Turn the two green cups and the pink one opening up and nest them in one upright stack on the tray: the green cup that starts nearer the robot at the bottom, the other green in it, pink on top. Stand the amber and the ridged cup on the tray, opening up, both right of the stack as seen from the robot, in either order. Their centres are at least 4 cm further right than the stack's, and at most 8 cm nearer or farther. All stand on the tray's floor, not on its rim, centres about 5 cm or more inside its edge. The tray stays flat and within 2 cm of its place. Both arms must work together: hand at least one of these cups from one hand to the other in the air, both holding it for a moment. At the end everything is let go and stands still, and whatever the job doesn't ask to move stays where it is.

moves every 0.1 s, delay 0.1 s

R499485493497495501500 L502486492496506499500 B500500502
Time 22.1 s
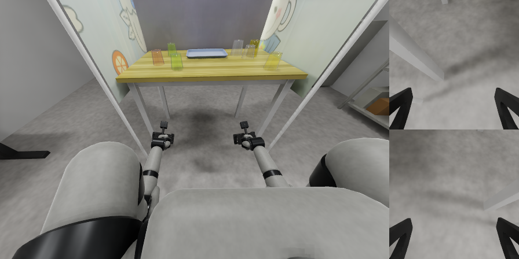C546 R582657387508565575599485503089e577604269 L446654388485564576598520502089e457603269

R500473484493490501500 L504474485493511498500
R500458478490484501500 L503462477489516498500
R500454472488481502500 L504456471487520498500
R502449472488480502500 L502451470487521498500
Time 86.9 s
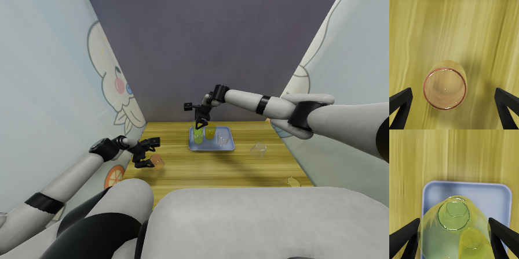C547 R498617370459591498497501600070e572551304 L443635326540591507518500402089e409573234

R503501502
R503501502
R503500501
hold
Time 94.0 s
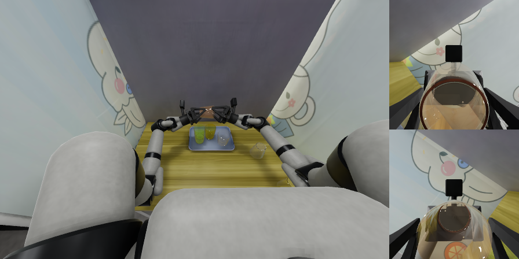C547 R520597378409478534501582557070e585589279 L512598377592478531499417444063e455599278

R498501498500499500460
R498501498500499500460
L500499500500500500517
L500499500500500500517
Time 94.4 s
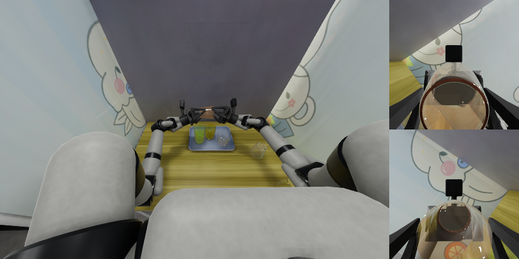C547 R519598378409478534501583556070e585589279 L512599377592478531500417444063e455599278

L500500500500500500515
R503498503
R503498502
R502499501
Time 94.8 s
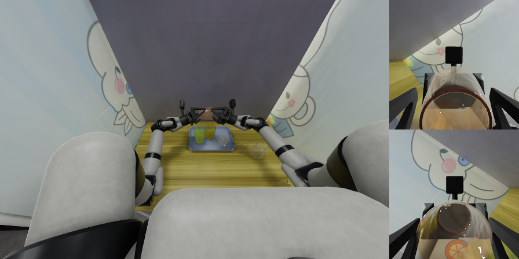C547 R518599377408478532500583556070e585589280 L512599377592479532500417444078e455599278

R502499502
R510497501502499497490 L489499500
R518497500504497494490 L478499500
R510498499508493485490 L464500501500500500512
R497500498511490478490 L457501499499501500512
R486497496513487477490 L451501498499501501507
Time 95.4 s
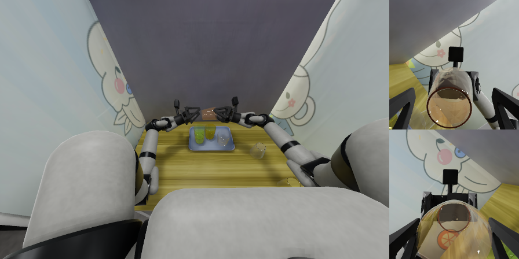C547 R522599377404489525508577563070e588584282 L502598378592477532499418443086e451597278

R485497496513486477490 L448500498
R486497498513487477490 L450501499
R489498499514488477490 L455502499499500500500
R488498498514488477490 L468500499
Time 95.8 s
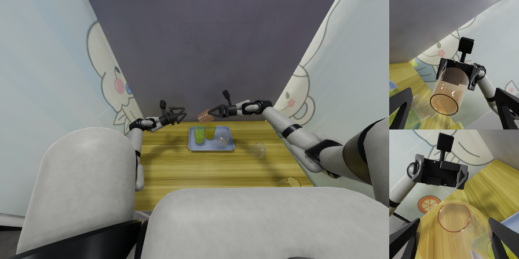C547 R515600375402519507517560578070e589573289 L483598377592477531499418443089e442592279

R488499497513487476490 L476500499
R487496498513486477490 L488499500
R488496499514487477490 L495500500
R487497498513487477490
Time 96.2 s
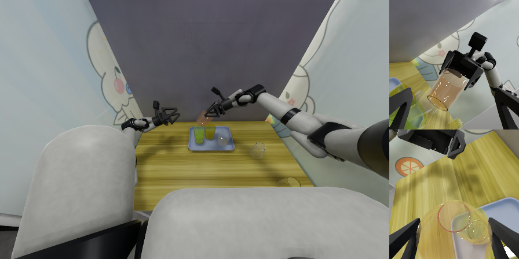C547 R511601374414551496519538591070e588562295 L475598377592477531499418443089e438589280

R489499497513487477490
R487497498513487478490
R487499498513487477490
R483503497512488479490
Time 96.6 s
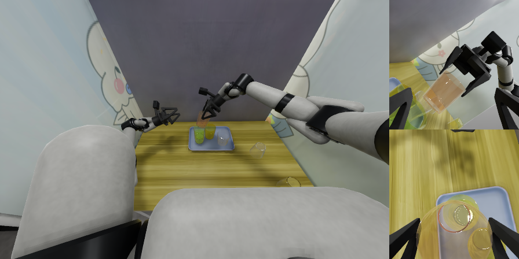C547 R507603372437578494510515598070e583552300 L475598377592477531499418443089e438589280

R482505498511489481490
R488507499508493486490
R493505500505495490490
R499502501503498495490
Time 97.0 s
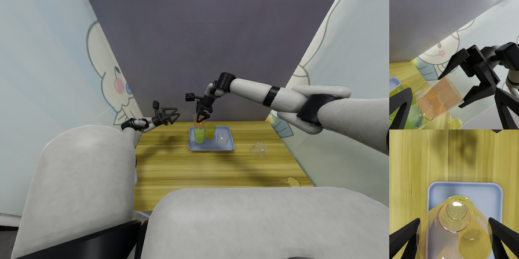C547 R500605371457590498498501600070e575546304 L475598377592477531499418443089e438589280

R502501502e499502500
hold
hold
hold
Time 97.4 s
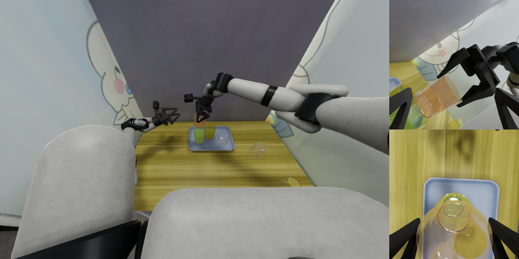C547 R500606372461592500497499600070e574546304 L475598377592477531499418443089e438589280

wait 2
R499508498
R499515498
R499513498
R499511501
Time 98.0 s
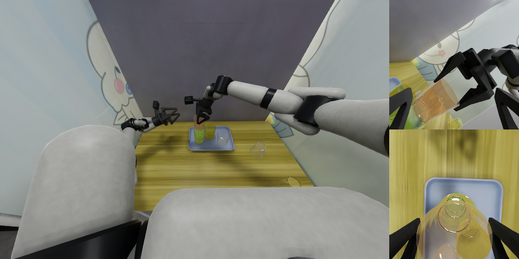C547 R500609371460592499497500600070e574547304 L475598377592477531499418443089e438589280

R499512502
R499513500
R499512499
R499509500
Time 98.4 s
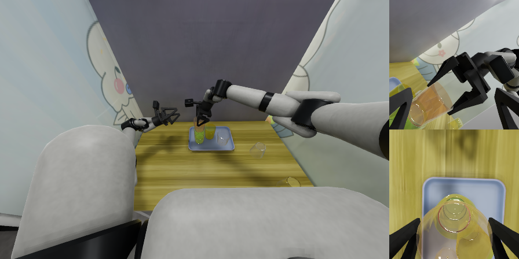C547 R500613371460592499498500600070e574549304 L475598377592477531499418443089e438589280

R499508500
R499509500
R499509500
R499508500
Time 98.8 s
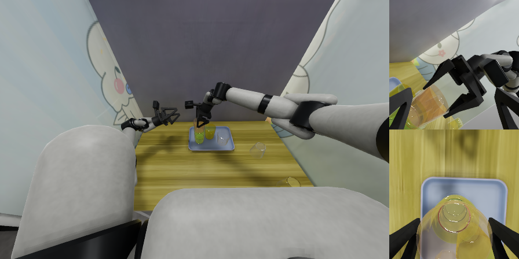C547 R500615371460592499498500600070e573551304 L475598377592477531499418443089e438589280

R499505500
R499503500
hold
hold
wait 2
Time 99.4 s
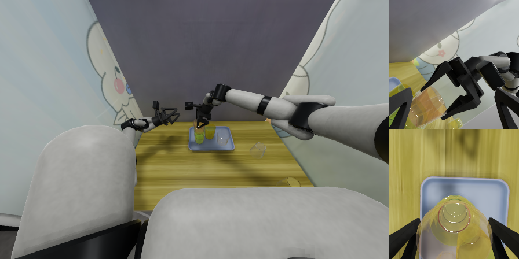C547 R500617371460592499498500600070e573551304 L475598377592477531499418443089e438589280

R499501500500500500515
R500500500500500500515
R500500500500500500514
hold
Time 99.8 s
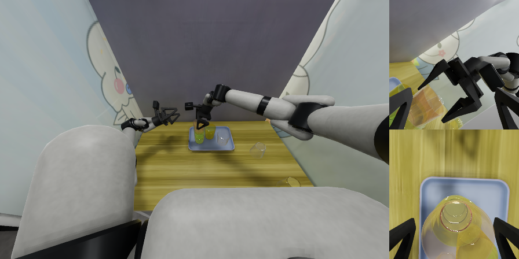C547 R500617371460592499497500600083e573551304 L475598377592477531499418443089e438589280

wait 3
R500489500
R500478500
R508467501500502500505
R517460504500503500505
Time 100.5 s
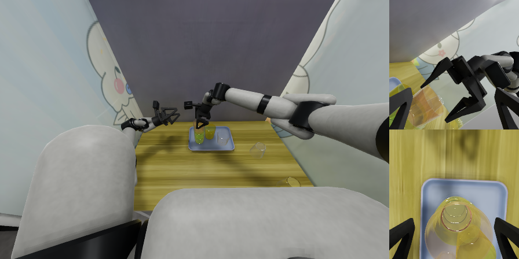C547 R499613370460592499497499600085e574550303 L475598377592477531499418443089e438589280

R538472510500508500500
R552483514500512500500
R555492512499512499500
R550494511499511500500
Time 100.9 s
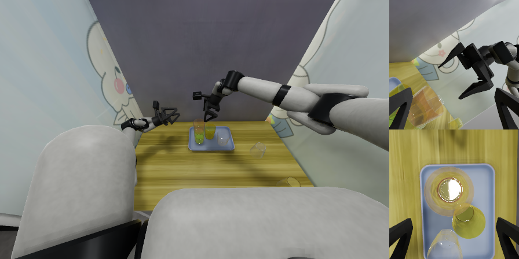C547 R514604374461592504506499600089e582544301 L475598377592477531499418443089e438589280

R533493507499508501500
R523494505499505501500
R511495502
R503496500
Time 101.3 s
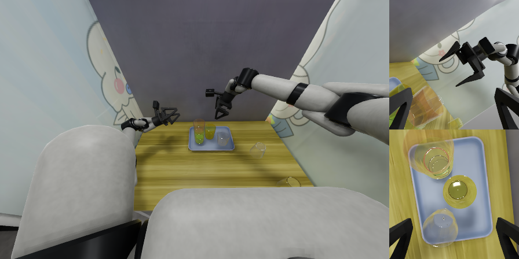C547 R527603377462592507516499599089e587543298 L475598377592477531499418443089e438589280

R500496499
R500496499
R500497499
R500497500
R500497500
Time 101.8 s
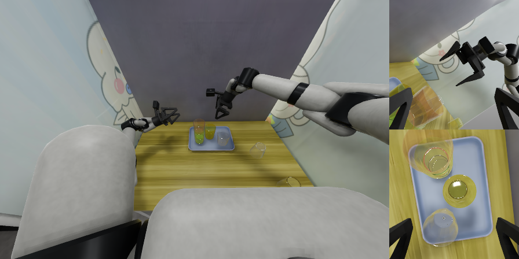C547 R527603377462592507516499599089e588542298 L475598377592477531499418443089e438589280

R500497500
R500498499
hold
hold
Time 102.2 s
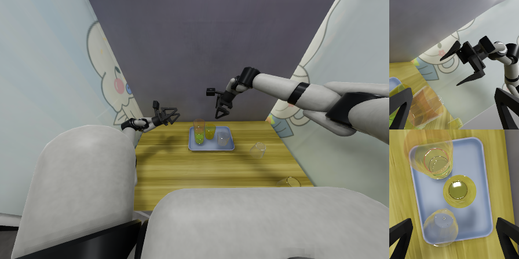C547 R527602377461592507516500599089e588542298 L475598377592477531499418443089e438589280

hold
hold
hold
hold
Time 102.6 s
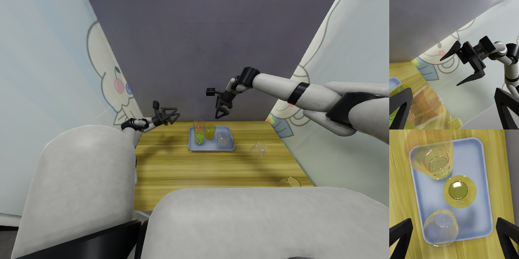C547 R527602377461592507516500599089e588542298 L475598377592477531499418443089e438589280

hold
hold
hold
hold
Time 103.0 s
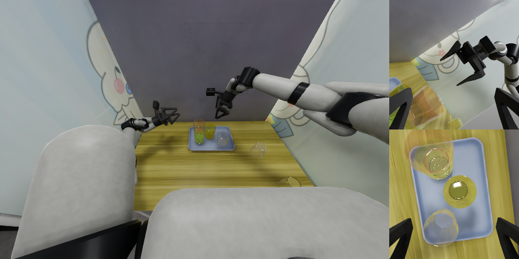C547 R527602377461592507516500599089e588542298 L475598377592477531499418443089e438589280

done
